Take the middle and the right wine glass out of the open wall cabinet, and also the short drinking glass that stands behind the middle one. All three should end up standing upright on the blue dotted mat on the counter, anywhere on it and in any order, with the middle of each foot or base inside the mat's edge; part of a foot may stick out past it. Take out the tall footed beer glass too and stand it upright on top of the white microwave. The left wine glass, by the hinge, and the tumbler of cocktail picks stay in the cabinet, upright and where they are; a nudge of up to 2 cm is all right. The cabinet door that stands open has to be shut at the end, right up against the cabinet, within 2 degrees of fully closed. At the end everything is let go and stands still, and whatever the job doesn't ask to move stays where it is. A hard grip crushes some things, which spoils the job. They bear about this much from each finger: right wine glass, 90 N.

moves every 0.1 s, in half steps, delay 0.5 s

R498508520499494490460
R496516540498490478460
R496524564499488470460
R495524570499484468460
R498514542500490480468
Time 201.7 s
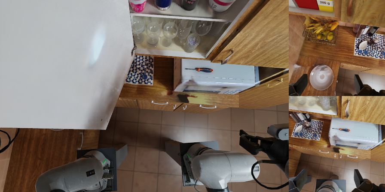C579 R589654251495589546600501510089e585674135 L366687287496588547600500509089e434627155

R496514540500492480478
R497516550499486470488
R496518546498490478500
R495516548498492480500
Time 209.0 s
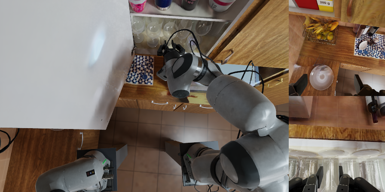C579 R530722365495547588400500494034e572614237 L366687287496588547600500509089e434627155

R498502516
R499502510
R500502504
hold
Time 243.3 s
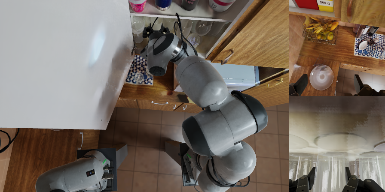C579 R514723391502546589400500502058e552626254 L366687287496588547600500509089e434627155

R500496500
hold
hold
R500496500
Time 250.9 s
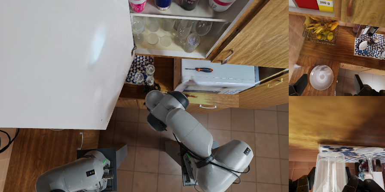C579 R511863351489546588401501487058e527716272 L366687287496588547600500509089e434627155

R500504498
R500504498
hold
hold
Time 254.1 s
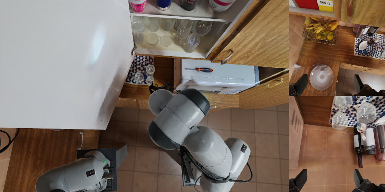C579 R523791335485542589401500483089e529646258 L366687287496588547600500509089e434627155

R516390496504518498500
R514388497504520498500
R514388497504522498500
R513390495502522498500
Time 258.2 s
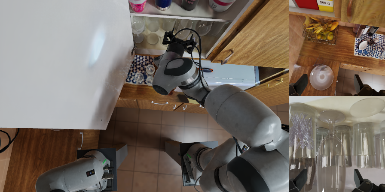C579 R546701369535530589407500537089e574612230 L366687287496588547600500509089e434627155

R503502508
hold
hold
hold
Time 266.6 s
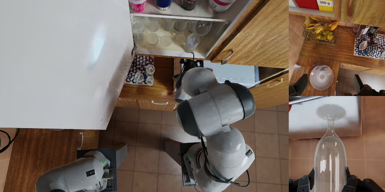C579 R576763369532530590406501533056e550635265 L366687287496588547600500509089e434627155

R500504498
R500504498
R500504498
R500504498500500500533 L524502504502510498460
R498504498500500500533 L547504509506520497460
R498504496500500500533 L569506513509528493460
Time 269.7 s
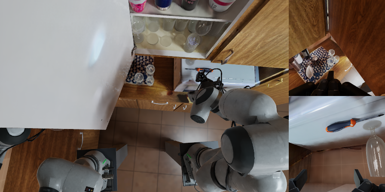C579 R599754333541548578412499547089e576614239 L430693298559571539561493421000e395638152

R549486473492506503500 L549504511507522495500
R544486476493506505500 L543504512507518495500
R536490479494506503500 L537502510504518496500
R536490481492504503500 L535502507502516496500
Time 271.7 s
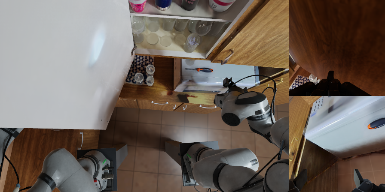C579 R629746317546564561420500560089e595612213 L460695303578561515519500402000e376633180

L515498495502498500500
L515500493500494500500
L517500492500494498500
L521498490500494498500
L525498490500494500500
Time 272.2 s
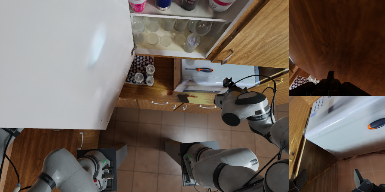C579 R629746317546564561420500560089e595612213 L462695303578560514517500402000e376633181

L531498489500492500500
L533498489500490500500
L541498490500488498500
L545498490500486498500
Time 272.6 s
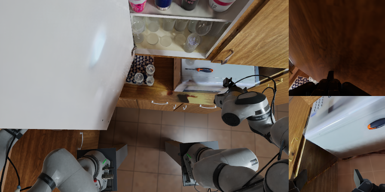C579 R629746317546564561420500560089e595612213 L464695302578560517521500402000e376633179

L553498491502486500500
L557498493502486500500
L558498498500484498500
L556500501500484498500
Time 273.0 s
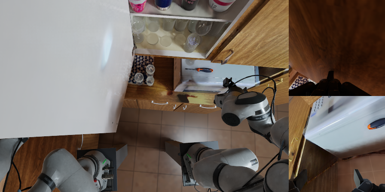C579 R629746317546564561420500560089e595612213 L471695301577560521527500404000e377633178

L554500507500484500500
L554498507500486500500
L555498511500486500500
L555498513500484500500e540462546
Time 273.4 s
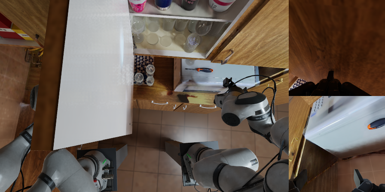C579 R629746317546564561420500560089e595612213 L481695299575560529536500407000e378632179

L553498517500484500500
L552498521500484500500
L550498525500486498500
L550498525500486498500
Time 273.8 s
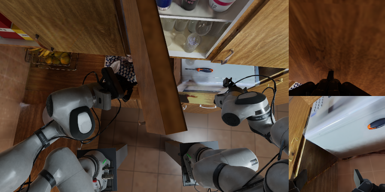C579 R629746317546564561420500560089e595612213 L491695301571559537546500411000e381627186

L547498529500484498500
L545496530502484500500
L545496534502484500500
L543496536500484498500
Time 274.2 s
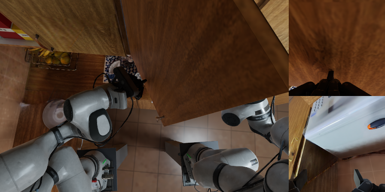C579 R629746317546564561420500560089e595612213 L502696304567559545556500417000e390620196

L541498538500486498500
L538498540500486500500
L536498542500484500500
L536496544500484498500
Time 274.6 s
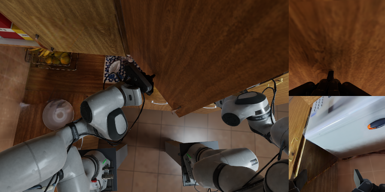C579 R629746317546564561420500560089e595612213 L511696310561559553565501424000e402614206

L532496545500484498500
L528496547500486498500
L525498549500486500500
L523498548502486500500
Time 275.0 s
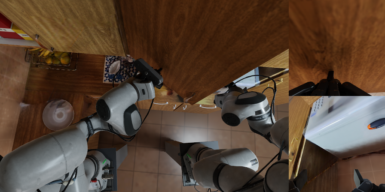C579 R629746317546564561420500560089e595612213 L518696318555559559573500431000e417611211

L522496546502486500500
L518496542500486500500
L509496527500492500500
L510494521500494500500
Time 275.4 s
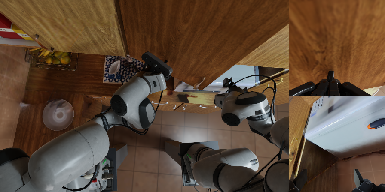C579 R629746317546564561420500560089e595612213 L524696327549558565580500440000e432611214

L506498519500494498500
L506498523
L508498519500496500500
L503498514
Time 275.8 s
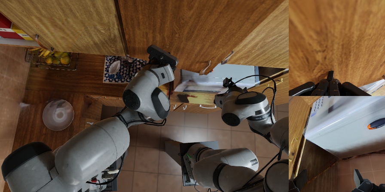C579 R629746317546564561420500560089e595612213 L527696336542558570586501448000e444613217

L507496515500496500500
L507496513
L503498514
L503496512
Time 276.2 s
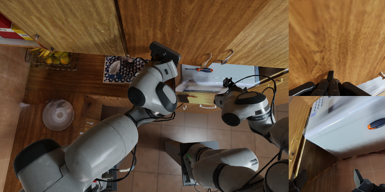C579 R629746317546564561420500560089e595612213 L528696340540557572587501451000e449615219

L503498508
L503498506
L503498506
L501496506
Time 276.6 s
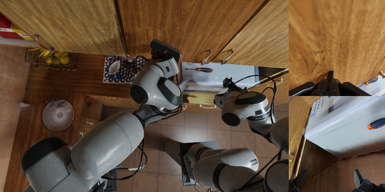C579 R629746317546564561420500560089e595612213 L529696343538557573588501453000e452616220

L501496506
L501496506
L501496506
L501496506
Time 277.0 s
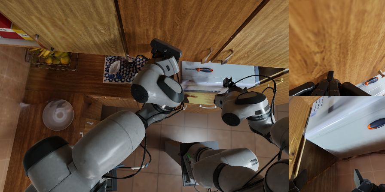C579 R629746317546564561420500560089e595612213 L529696343538558572588501453000e453616221

L501496506
L485496487500500498540
L469496467500500498540
L471498467500500500540
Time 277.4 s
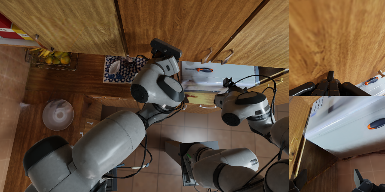C579 R629746317546564561420500560089e595612213 L529696343538558572588501453000e453616221

L477502466500502500540
L482498474500500500540
L477500468500500498540
L481496470500502498540
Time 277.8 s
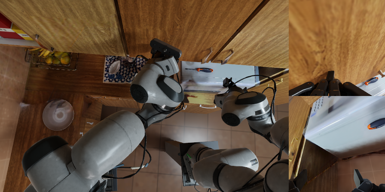C579 R629746317546564561420500560089e595612213 L528695342538558573589500454007e451616220

L486500479500502500538
L489500485500500500529
L493496485500500500519
L492500483500500500509
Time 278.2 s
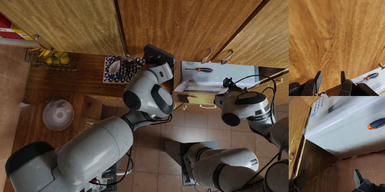C579 R629746317546564561420500560089e595612213 L522696337537558572589501454046e444613217

L490498483
L492498483
L493498485
L499498492
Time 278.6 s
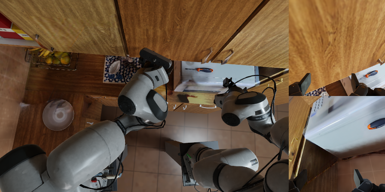C579 R629746317546564561420500560089e595612213 L519695333538558572588501453089e439612215

L500498496
L502498496
L500498496
L500498496
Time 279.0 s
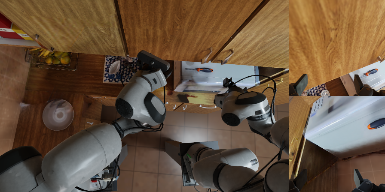C579 R629746317546564561420500560089e595612213 L517695331538558572588501453089e437611214

hold
hold
hold
hold
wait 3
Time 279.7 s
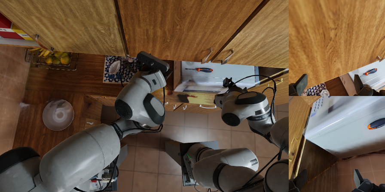C579 R629746317546564561420500560089e595612213 L517695330538558572588500453089e436611214

hold
hold
hold
hold
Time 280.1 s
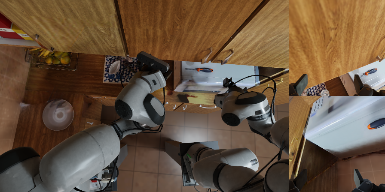C579 R629746317546564561420500560089e595612213 L517695330538558572588500453089e436611214

hold
hold
hold
hold
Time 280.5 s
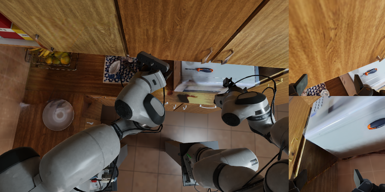C579 R629746317546564561420500560089e595612213 L517695330538558572588500453089e436611214

done
